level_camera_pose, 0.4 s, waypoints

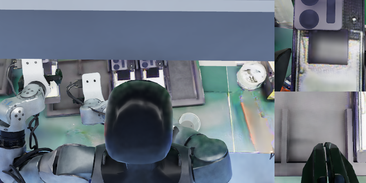R -122 982 340, -4 83 56, 100 -1 9, 1. L -261 883 379, -6 67 74, 100 -1 8, 77. Camera 1044, 0 94 34, 100 0 0
R469745335496583556600499509001 L435721345494567574600499508077

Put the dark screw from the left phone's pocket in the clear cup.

R469738335496583556600499509000 L435721345494567574600499508066
